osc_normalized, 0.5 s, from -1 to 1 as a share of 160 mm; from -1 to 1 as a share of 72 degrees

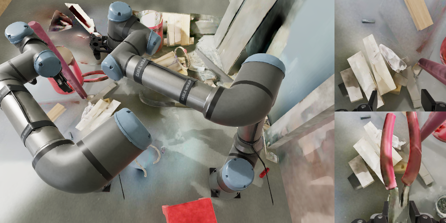R 405 236 312, -2 27 -96, 94 34 7, 32. L 338 445 281, 7 -5 -100, 81 58 3, 62. Camera -178 -17 1019, 48 0 -87, 4 -100 2

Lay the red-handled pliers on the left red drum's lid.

[0.000, 0.000, 0.000, 0.000, 0.000, 0.000, 1.00, 0.155, -0.501, 0.306, -0.072, -0.052, -0.130, -0.43]
